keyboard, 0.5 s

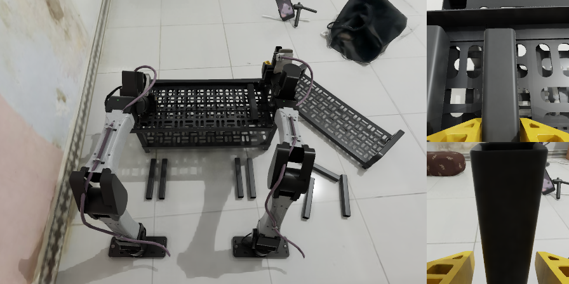R 241 625 722, -4 10 99, 100 0 4, 41. L -236 691 583, -2 72 69, 100 0 3, 22. Camera 940, 1 86 51, 100 -2 0

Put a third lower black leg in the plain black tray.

R> r2 x9 L> z15
